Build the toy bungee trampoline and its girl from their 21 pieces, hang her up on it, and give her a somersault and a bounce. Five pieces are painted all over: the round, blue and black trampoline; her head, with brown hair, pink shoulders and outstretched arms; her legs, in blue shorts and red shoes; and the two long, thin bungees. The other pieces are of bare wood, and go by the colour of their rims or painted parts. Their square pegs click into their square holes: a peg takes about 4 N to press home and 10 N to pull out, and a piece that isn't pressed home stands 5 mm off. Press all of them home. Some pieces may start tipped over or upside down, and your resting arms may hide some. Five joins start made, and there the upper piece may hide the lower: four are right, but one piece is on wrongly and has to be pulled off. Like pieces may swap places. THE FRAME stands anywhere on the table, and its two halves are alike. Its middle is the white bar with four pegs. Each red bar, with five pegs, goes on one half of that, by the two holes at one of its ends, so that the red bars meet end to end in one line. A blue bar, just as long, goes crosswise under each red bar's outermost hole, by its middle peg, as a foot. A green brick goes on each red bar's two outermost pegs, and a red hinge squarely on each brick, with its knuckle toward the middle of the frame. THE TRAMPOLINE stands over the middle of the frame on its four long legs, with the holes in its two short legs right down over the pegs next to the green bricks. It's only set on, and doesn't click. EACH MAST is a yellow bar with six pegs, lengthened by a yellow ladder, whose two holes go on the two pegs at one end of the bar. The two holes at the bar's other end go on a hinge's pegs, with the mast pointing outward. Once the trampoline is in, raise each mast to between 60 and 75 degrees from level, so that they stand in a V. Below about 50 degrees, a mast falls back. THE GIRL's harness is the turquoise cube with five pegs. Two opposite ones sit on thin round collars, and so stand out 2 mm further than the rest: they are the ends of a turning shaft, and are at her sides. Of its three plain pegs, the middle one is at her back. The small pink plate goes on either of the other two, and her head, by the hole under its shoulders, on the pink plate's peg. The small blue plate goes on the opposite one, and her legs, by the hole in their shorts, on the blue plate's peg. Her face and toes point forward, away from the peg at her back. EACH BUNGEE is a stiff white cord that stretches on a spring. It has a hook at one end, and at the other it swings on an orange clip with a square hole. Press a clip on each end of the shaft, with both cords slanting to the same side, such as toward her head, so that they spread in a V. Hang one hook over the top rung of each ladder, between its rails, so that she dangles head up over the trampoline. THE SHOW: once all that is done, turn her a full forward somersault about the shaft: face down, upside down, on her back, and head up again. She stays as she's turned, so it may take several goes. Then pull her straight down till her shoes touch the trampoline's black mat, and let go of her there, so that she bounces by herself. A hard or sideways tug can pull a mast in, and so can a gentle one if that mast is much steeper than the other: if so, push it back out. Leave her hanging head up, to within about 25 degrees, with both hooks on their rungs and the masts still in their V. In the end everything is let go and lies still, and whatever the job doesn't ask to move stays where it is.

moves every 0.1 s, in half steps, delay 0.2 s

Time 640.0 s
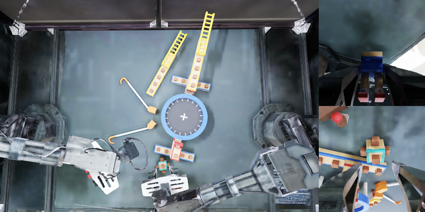C583 R500698216495596526401499488044 L443673219461589478452501588030

R502520511 L499516504503498507490
R500520510 L498514503501498506490
R500518510 L498514503501498506490
R500518510 L499516504503498507490
R500518510 L498514503503498507490
R500518510 L498516503503498507490
R500518510 L498516503503498507490
R500514507 L498516503503498507490
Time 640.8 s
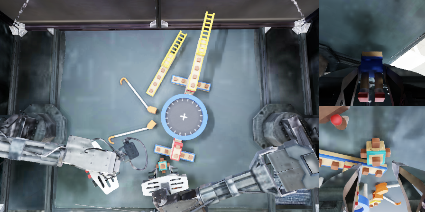C583 R500699216496596526401499487044 L443673219461589478452501588030

R501510506 L498516503503498507490
R499504502 L498516503503498507490
R500504503 L498516503503498507490
L498516503503498507490
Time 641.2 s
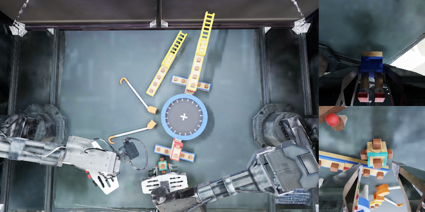C583 R500701217497596527401500488044 L443673219461589478452501588030

L498514503
L498510503
L499506504
L499506504
L499506502
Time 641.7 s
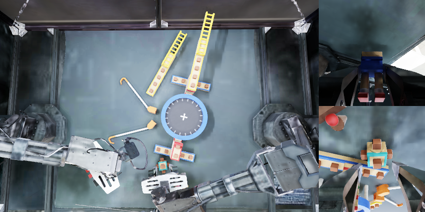C583 R500701217497596527401500488044 L443675219459589478452500588030

L499504502
L499504502
L499506502
L499506502
L499506502
L498504503
R500500500500498500460 L498504503
R500500500499498502460
R500500500499500502470
R500498500500500500488
R501498498500500500488
